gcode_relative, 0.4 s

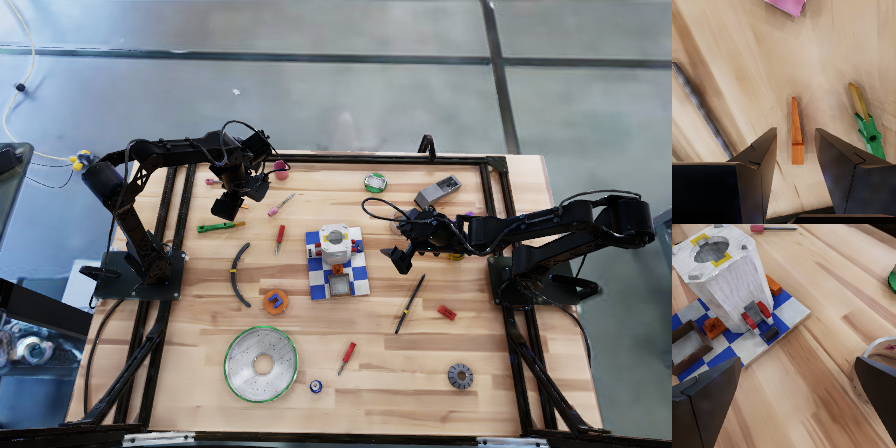R 81 -140 87, 31 66 -69, 83 -54 -14, 80. L 213 269 51, 4 8 -100, -95 32 -1, 27. Camera -314 6 1024, 42 0 -91, 1 -100 1

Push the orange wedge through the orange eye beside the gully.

T2 G91 G1 X1.3 Y4.0 Z-18.6 A0.1 B0.3 C1.4 S25.3
